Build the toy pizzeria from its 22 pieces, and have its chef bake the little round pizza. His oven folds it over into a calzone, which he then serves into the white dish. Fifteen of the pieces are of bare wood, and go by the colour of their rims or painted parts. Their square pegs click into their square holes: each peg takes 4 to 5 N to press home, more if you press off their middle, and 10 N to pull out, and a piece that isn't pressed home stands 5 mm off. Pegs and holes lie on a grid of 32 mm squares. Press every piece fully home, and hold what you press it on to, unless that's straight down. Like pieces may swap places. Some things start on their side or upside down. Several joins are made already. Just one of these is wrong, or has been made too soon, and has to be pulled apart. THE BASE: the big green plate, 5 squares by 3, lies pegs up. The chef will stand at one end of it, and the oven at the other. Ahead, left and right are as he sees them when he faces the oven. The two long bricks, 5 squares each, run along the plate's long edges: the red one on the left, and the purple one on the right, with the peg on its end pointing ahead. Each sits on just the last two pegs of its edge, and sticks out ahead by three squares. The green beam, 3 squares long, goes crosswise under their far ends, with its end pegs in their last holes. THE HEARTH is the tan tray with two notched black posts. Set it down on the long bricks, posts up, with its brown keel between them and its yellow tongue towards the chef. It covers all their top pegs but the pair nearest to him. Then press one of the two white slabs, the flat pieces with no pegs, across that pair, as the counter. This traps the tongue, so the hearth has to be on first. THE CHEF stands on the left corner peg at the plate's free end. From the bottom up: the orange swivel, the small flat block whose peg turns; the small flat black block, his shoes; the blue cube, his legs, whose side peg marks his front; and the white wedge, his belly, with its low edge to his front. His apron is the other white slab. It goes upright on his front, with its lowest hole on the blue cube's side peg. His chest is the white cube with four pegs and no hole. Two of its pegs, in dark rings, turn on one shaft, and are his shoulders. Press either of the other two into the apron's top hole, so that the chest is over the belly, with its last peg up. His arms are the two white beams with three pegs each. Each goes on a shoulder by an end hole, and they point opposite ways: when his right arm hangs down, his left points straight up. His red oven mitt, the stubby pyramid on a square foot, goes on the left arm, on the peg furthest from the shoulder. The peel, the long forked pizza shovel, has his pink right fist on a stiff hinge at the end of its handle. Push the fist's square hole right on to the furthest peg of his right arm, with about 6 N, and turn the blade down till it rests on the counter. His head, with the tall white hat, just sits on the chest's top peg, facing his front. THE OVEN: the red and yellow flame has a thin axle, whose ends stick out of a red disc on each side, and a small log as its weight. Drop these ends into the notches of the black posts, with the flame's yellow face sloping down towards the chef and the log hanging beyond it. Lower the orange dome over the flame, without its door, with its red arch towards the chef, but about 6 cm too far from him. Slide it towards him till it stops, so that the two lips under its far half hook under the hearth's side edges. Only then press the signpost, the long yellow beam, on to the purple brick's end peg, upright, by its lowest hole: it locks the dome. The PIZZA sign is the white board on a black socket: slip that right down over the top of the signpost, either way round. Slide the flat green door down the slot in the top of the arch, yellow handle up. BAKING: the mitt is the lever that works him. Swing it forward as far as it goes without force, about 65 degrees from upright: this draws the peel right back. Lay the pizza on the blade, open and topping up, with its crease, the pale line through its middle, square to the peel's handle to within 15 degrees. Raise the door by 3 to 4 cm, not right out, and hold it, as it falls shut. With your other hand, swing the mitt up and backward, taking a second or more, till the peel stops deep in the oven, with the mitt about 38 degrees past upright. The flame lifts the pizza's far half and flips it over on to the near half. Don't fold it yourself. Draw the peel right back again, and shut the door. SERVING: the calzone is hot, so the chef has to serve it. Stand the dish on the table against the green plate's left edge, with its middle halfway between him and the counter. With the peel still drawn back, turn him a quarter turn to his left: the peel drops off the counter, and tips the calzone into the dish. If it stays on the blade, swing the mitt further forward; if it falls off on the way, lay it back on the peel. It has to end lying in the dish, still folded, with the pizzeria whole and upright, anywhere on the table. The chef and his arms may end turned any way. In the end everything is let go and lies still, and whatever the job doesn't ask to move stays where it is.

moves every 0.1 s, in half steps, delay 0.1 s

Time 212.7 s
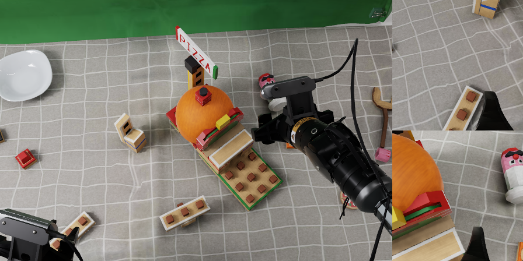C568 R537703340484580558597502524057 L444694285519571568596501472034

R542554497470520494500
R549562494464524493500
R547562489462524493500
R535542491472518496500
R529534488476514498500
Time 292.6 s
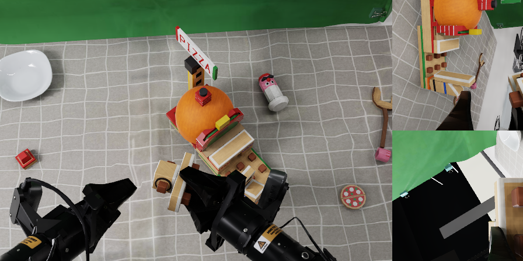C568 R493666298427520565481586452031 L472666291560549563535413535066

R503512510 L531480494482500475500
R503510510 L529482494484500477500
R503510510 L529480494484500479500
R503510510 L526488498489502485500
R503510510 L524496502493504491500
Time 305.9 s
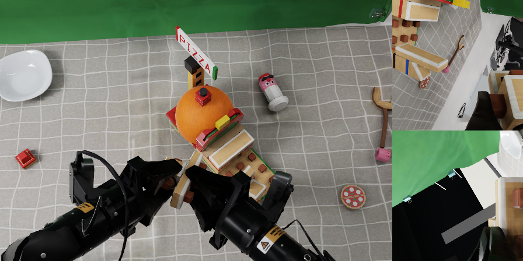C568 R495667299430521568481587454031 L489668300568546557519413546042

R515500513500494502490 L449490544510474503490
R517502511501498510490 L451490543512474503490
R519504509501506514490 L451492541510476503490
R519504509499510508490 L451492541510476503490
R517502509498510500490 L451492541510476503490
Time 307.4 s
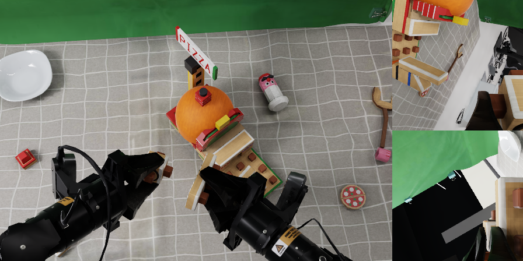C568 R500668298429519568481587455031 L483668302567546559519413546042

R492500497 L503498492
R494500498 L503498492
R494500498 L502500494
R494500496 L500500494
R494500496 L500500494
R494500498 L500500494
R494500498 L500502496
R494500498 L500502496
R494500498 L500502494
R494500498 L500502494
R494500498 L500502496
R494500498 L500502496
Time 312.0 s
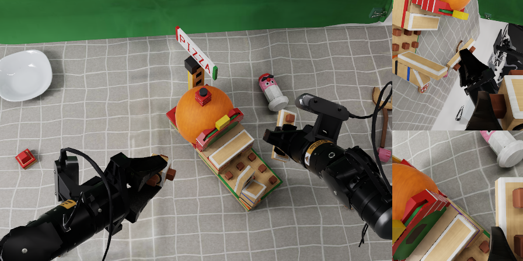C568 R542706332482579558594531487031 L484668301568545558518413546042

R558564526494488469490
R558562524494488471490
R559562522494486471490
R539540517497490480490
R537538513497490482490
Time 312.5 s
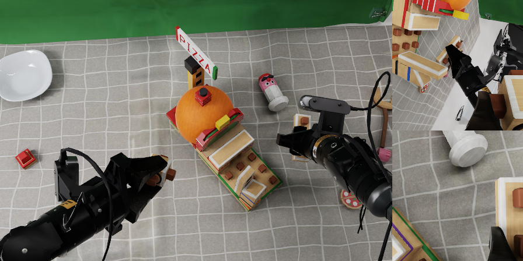C568 R553720336494585552599512493031 L484668301568545558518413546042

R537538511495492484490
R541540509495492484490
R537536509495492484490
R524520506499494490490
R514520505500496494490
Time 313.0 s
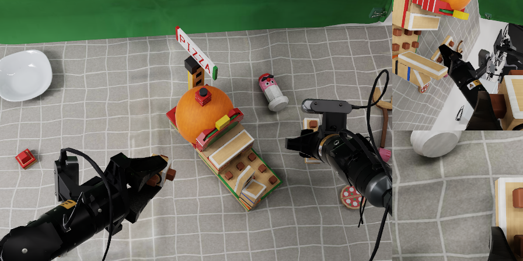C568 R559727337499587549600503497031 L484668301568545558518413546042

R508520505
R508524503500498498490
R508524499
R508522497
R506518496
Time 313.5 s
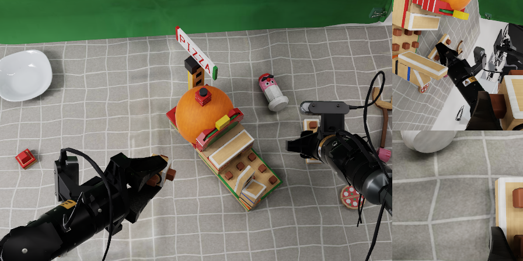C568 R560730338500587549600500500031 L484668301568545558518413546042

R506516496
R506516496
R506516496
R506514496
R506512496
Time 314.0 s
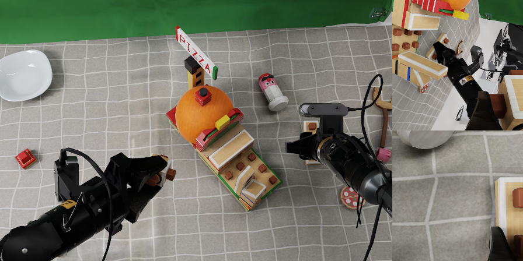C568 R560732338500587550600500500031 L484668301568545558518413546042

R506512494
R506512494
R506512494
R507512492
R507512492
R507512492
R507512492
R506512494
R506512494
R506512494
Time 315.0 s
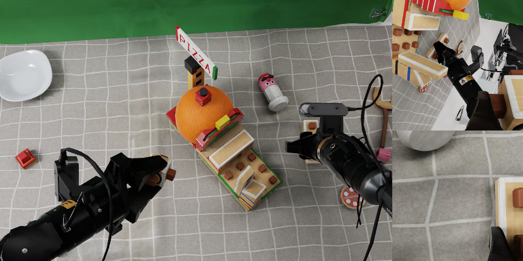C568 R560732339500587550600500500031 L484668301568545558518413546042

R507512492
R507512492498502498525
R506510494498502498525
R504508494496502500516
hold
hold
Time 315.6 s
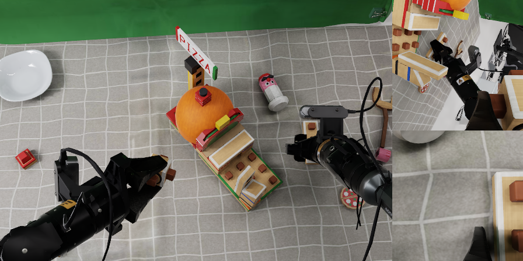C568 R561734338501587549600500499055 L484668301568545558518413546042

hold
hold
R501478490 L508496495506504502490
R502458478 L519494489512506503490
R500438470502498498500 L536488481524510506490
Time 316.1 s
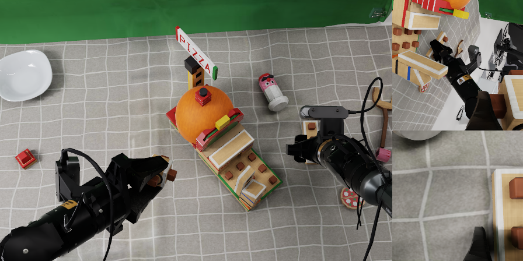C568 R561733337501588548600500499055 L485668300568545558519413546042

R499426464504496498500 L546480473532512506490
R494430477511484493500 L549476467538514505490
R490436493517472489500 L547476465538514505490
R488442505523464486500 L536480471532510504490
R485440513527460482500 L526482476526506504490
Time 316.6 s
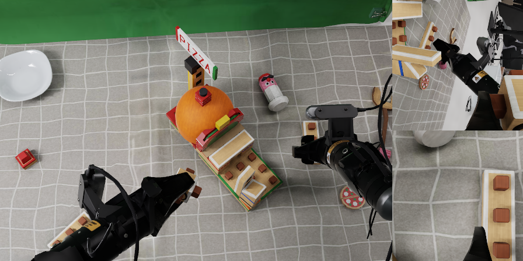C568 R561719333499584554600496509055 L495667294572536559528407522042

R483436517529460482500 L513486487516504503490
R481434517530458480500 L504488494508502501490
R479434513532458478485 L500490498
R479434511532458478485 L500490498
R477432506532460478492 L500490498
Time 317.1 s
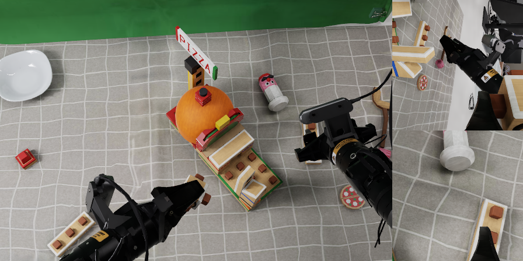C568 R559709337493574567592479532041 L497666292572534560530406517042

R475432506532460476500 L500490498
R476432502532462476500 L500490498
R476432500532462476500 L500490498
R474432498534462476500 L500492498
R474432496534462476500 L500492498
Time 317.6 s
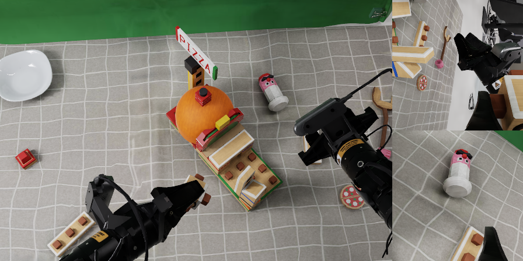C568 R555697338485562577577458548040 L497666292572533560530406516042

R473432492534464476500 L500494498
R473432490534464474500 L500496498
R475432486534466472500
R475434484534468472500
R471434482534466472500
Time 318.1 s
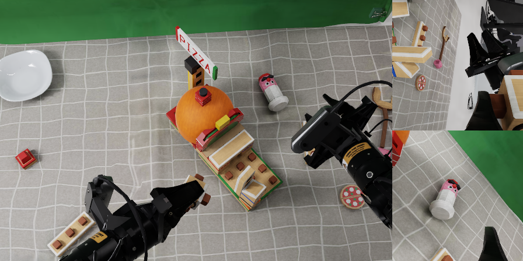C568 R552685337476548584556435552040 L497665292572533561530406516042

R467434480536466475500
R466434475536466475500
R466436471536466475500
R468438470536468473500
R468440468536470473500
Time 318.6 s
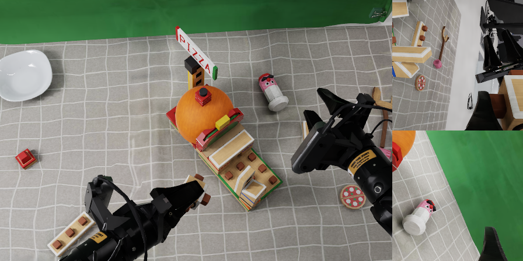C568 R547674333465534588531416545040 L497665292573533561530406515042

R468444466536470473500
R469446464534470472500
R467452463534472472500
R467458463534472470500
R465466463534472470500
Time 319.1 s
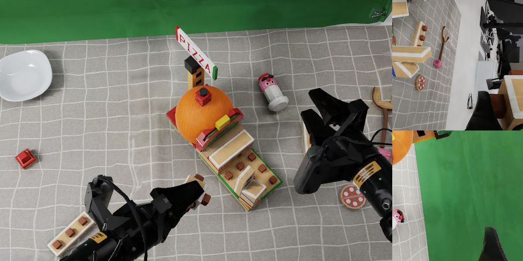C568 R542665328455523586504404528040 L497665292573533561530406515042

R463470463532470472500
R459476463532470470500
R459480463532470470500
R459484463532470468500
R459484463532470470500
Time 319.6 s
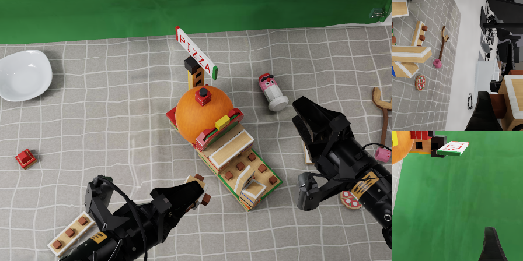C568 R536662323443516581481402506040 L497665292573533561530406515042

R459486459532470470500
R459488457532470470500
R461490455532470472500
R461492453534470472500
R461492451534470472500
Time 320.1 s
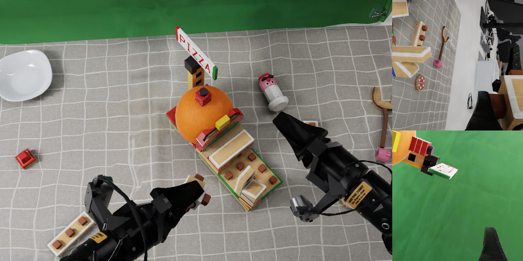C568 R529661317432514572462410481040 L497665292573533561530406515042

R461494451534470472500
R464496449534470474500
R464498447534470474500
R466498445536468477500
R468498444536468477500
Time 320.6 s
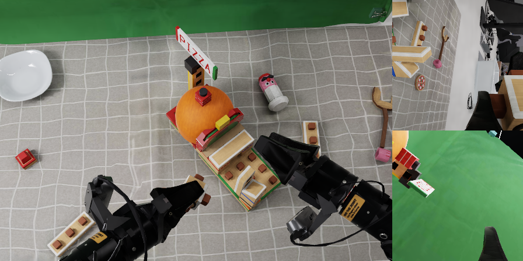C568 R522661309421513560452426453040 L497665292573533561530406515042

R468500442536468477500
R470502442536468477500
R472504440536468479500
R474506440536468479500
R474508438538468481500
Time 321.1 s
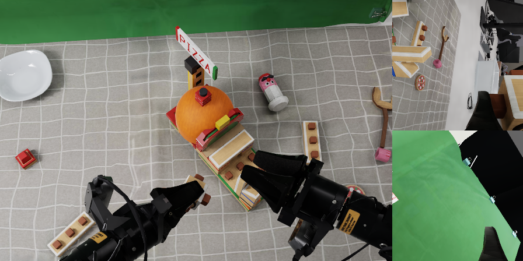C568 R517662301413513548453446430040 L497665292573533561530406515042

R476508438536468481500
R483504453525476488500
R487504457521480489500
R489504459521480491500
R489504459521480491500
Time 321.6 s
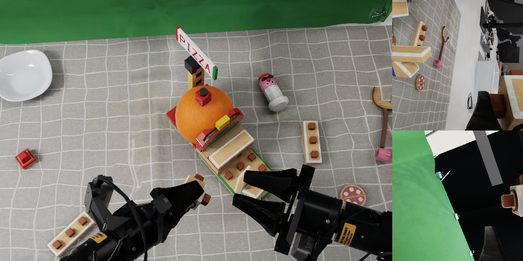C568 R514663292407515535462467414040 L497665292573533561530406515042

R491502465515484493500
R488502475508490497500
R485502483506492498500
R483502489504494498500
R482502495
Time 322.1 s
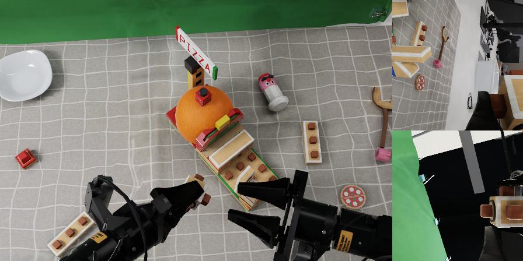C568 R511664288405516529468475408040 L497665292573533561530406515042

R482504499500498500500
R486500503
R492498503
R496496504
R496496502
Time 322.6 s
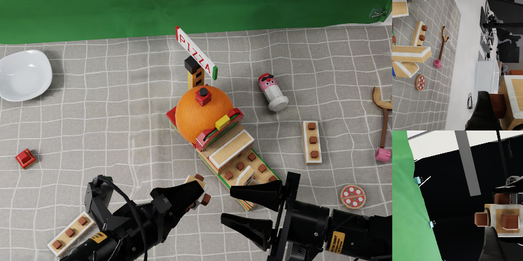C568 R509665288405516528469476408040 L497665292573533561530406515042

R496496502
R498496502
R498496502
R498496502
R498496502
R498496502
R498496502
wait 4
R486500501
R476502500500502498500
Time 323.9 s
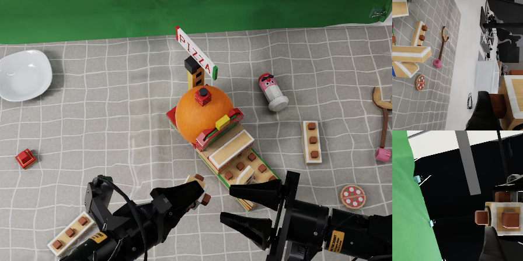C568 R509665288405516528469476408040 L497665292573533561530406515042

R476502502
R480502505
R483502507
R483502507
R483502507
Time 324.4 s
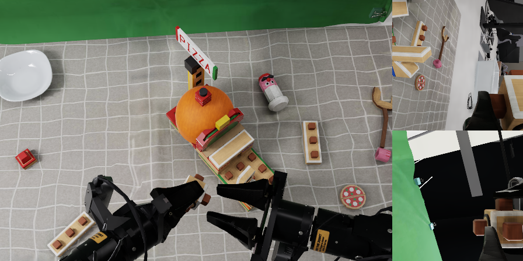C568 R504665289406517528468475408040 L497665292573533561530406515042

R488502505
R490500503
R490500503
R492500501
hold
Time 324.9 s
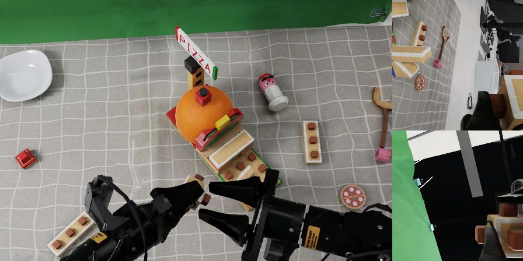C568 R501666290406517529468475409040 L497665292573533561530406515042

hold
hold
hold
R502500498500502500500
R504502498500506500500
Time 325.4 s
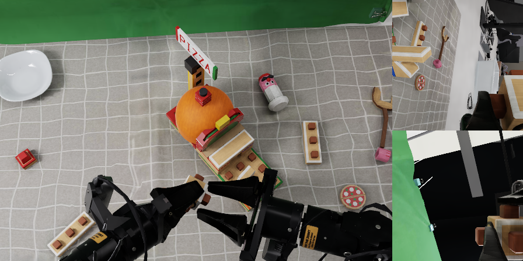C568 R501666290406517529468476409040 L497665292573533561530406515042

R504502498
R504502498
R506500494500500502461
R504498494500500502461
R505498492500500500477
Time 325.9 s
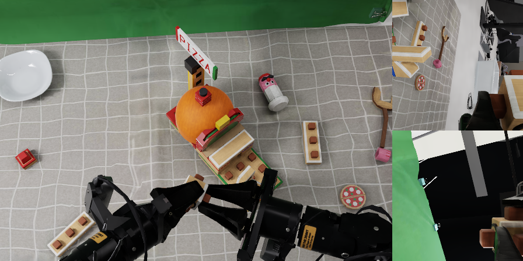C568 R501666290406517530466475409013 L497665292572533561530406515042

R506500496500500500488
R506500496500500500488
R506498496500500500488
R506498496
R506498496
R506500496
R506498496
R506498496
R506498496
R506498496
R506500496
R506500496
R504500496
R504500496
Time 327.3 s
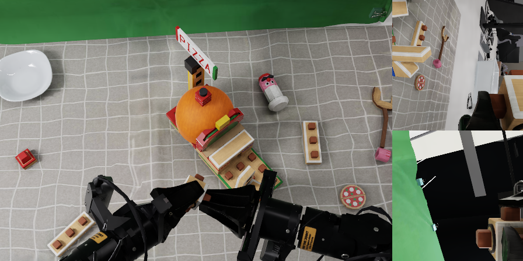C568 R501666290406517530466475409013 L497665292573533561530406516042

R504500496
R504500496
R504500496 L500500502500500500528
R504500498 L500500502502498500528
L498500502502498500518
R498498496 L498502504
R496498496 L496502504
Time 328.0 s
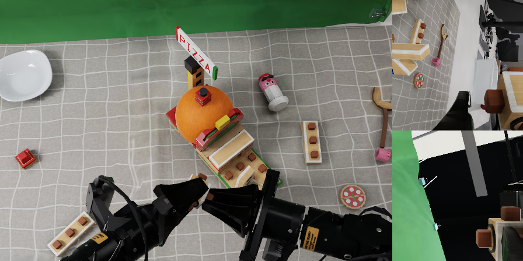C568 R502666290407517531465476409013 L497665291573532560529406516069

R496498494 L496502504
R496498496 L496504504
R500496506496504504490 L480498493
R503492516492510505490 L464490477
R509488535481520509490 L448486470500496502500
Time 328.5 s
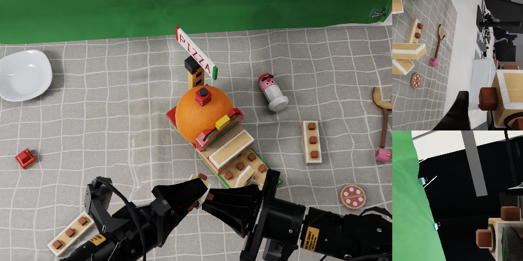C568 R502666291407517532465475410013 L495662290573530561527405514069

R514484551475530512490 L440488470500494504500
R518480557473534514490 L434484493506484502500
R518478555475532516490 L429476517510476501500
R515480543479526514490 L438480526510474501500
R515482541479524514490 L438476528512472501500
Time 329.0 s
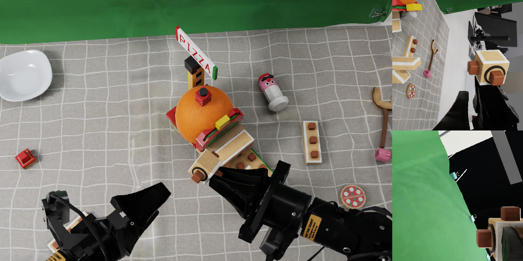C568 R506664300413517547450458424013 L483655289567526570525404512069

R517482541479524514490 L432468529514470499500
R515484537481522513490 L432464531516470499500
R517486537479524514490 L428458529518468499500
R519486540477526514490 L424452525520466499500
R517488535479524514490 L428456521518468499500
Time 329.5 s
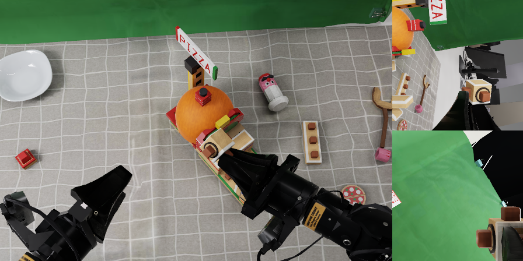C568 R510663307421518558443444440013 L471648293553518583521403507069

R518488533479522516490 L425454517520466499505
R520490534477522516490 L421452512520466499505
R518492529479520514490 L427456509518468499500
R520494530477522516490 L425454505518468499500
R520496530477524514490 L422452500520466499500
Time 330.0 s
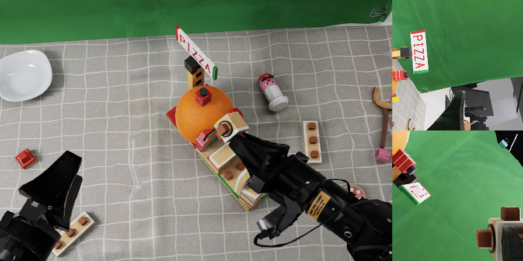C568 R514662312428520566441432456013 L459640294538508592519402500073

R518496527479522514490 L426456499518468501500
R520496526479522516490 L426454493520466501500
R520498524477522518490 L423450486520464501500
R516498521479520516490 L429454487518468501500
R518498521479522516490 L429452481520466501500
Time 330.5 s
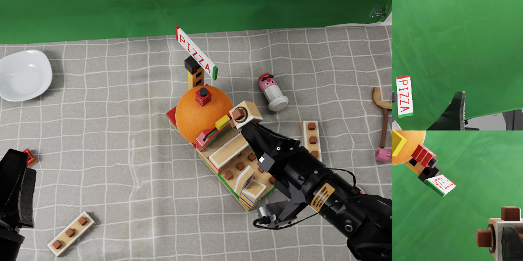C568 R519663317438524574443421477013 L444630292516494599519402491073

R522500522477524518490 L428450475522466504500
R521500520479522516490 L435458477520468503500
R521504518474522520490 L433472485515466511500
R519506515472524522490 L430486493511464517500
R519508511470522522490 L455520517500474524500
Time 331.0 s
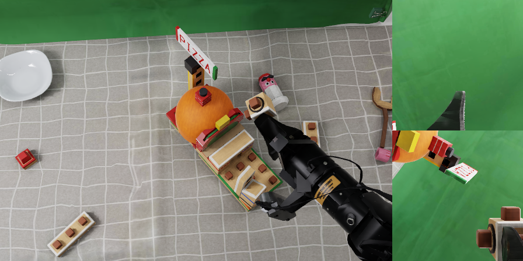C568 R525664321447529580450413499013 L432622288497483598525404484073

R517508511472522520490 L483550537490486527500
R515508509477518516490 L502570550482494529500
R514506507479518516490 L516580555478500528500
R512508505479518516490 L524580552478504530500
R514508505477518518490 L527578548480506531500
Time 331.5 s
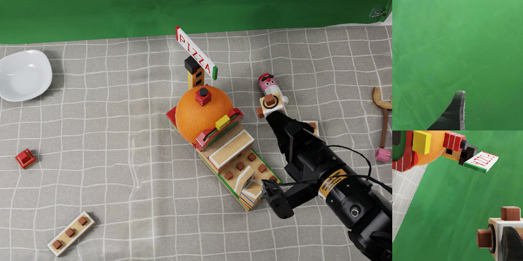C568 R529666322455537582462410520013 L433633295498491600540409493073

R514510503477518518490 L531578544482506531500
R512510501477520518490 L535580541482508533500
R510510501479518516490 L533574537484506531500
R510510499477520518490 L538574531486508533500
R510510497477518516490 L542576529486510533500
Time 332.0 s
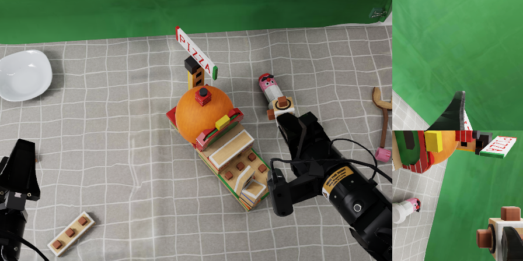C568 R533669322463545581476411538013 L441648302507504600557418499073

R508510497479518516490 L536570525488508529500
R506512494477518518490 L539570521488508529500
R507512492474520520490 L541574517488510531500
R505510492477516518490 L537568513490508529500
R503512488477518518490 L537570509490510531500
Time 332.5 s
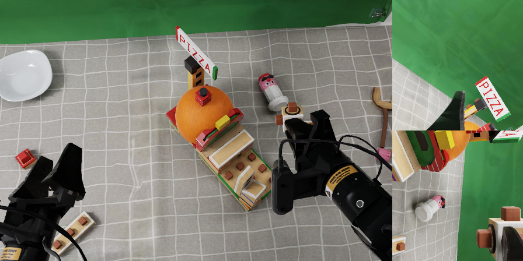C568 R536671320468553579490416553013 L450659305515513598571429498073

R503514486475520518490 L542574507490512533500
R503512488479518516490 L534566504492512529500
R501512486477518516490 L536568501492514529500
R499514482475518518490 L542572499494516534500
R497510484477514516490 L536560499496514530500
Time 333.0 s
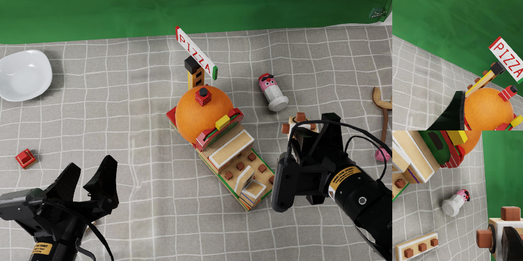C568 R539674318473562573509426566013 L461673305524524594583444493073

R495512480475516518490 L537562493498516532500
R496514476473518518490 L541566489497518536500
R495512482477516516490 L533556490498516530500
R496512478475518516490 L533560486500518532500
R494512473473520518490 L537564483500520534500
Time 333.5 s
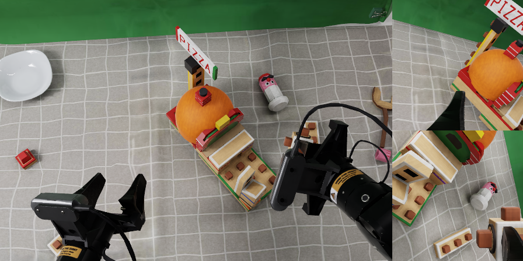C568 R539677313474571566524439575013 L469684303531532590590460483073

R494510477477516514490 L531554486500516530500
R492512473475516514490 L532556480502518532500
R490512467471518516490 L536562477502522534500
R490508473477514514490 L523552482502516526500
R486512471473514514490 L526552476502520528500
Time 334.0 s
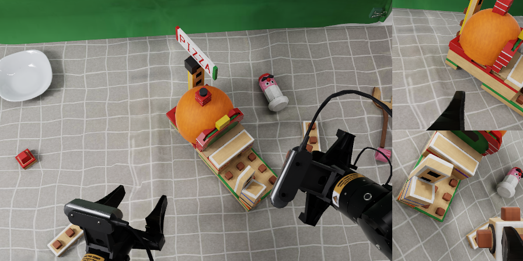C568 R540680308476579556540456580013 L477695298537540584593478470073

R482516469469516516490 L532556470506524532500
R474524470463522517490 L541566463507530539500
R468534474460524519490 L543568463509532539500
R463540483463522517490 L555552482516530531500
R461542489465518513490 L568538501520528522500
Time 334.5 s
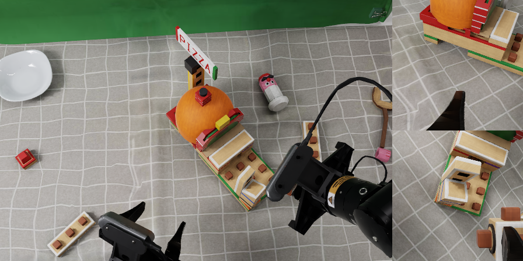C568 R537684302474587542556479580013 L486706291544547577587498451073

R462536495469516512490 L567524511521522514500
R464534499475514508490 L575508520522518500500
R466534502477512508490 L582500526521514489500
R468536504479510507490 L588496531519514483500
R474526502486506505490 L565492521515510485500
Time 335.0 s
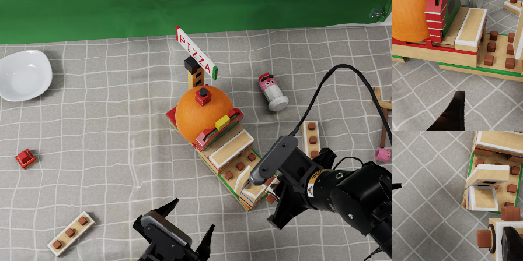C568 R531691302472591530565495575013 L500711295552539576581507441073

R478524504492504503490 L557494514511512485500
R479522507 L556500508509512485500
R479524507 L556502506507512482500
R482524505 L550500506507512484500
R484524503 L542498503507510486500
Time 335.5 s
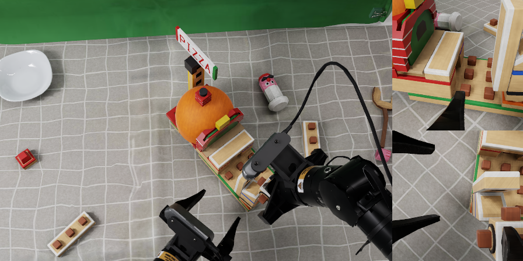C568 R530695304472592528568498574013 L511712298560531574577503437073

R484518501 L528498500507508490500
R486514499 L522498502505506492500
R486510497 L520500503504504494500
R488510497 L522500508502504496500
R488510497 L520502507502504496500
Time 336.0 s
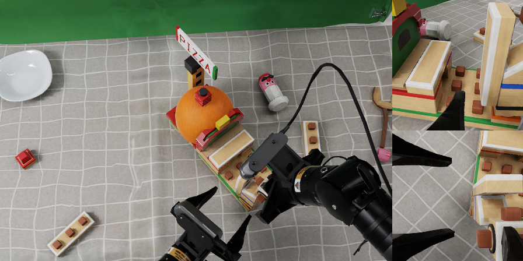C568 R529696304472592528568498574013 L515712300562528573576501435073

R488510497 L520502507502504496500
R488510497 L516506507
R488510497 L510504505
R490506497 L506502502
R494504498
